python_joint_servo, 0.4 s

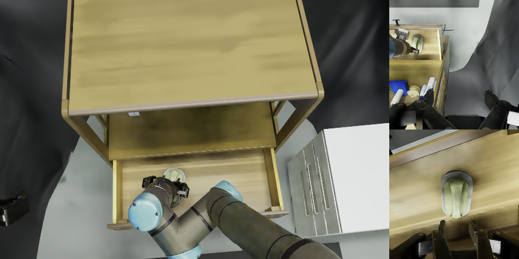R joints 126 -57 114 -163 -111 51, 466 81 146, 41 -14 -90, 30 95 -1, 43. L joints 72 -126 113 -103 -83 -15, 372 364 574, 46 -1 -89, 1 100 0, 87. Camera 257 24 1170, 34 -3 -94, -8 -100 0
right.servo_j([2.197, -0.995, 1.991, -2.840, -1.940, 0.896])
right.gripper.move(0.043)
left.servo_j([1.260, -2.206, 1.967, -1.802, -1.443, -0.255])
left.gripper.move(0.087)

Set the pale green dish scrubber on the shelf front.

right.servo_j([2.198, -0.972, 1.997, -2.875, -1.942, 0.891])
right.gripper.move(0.044)
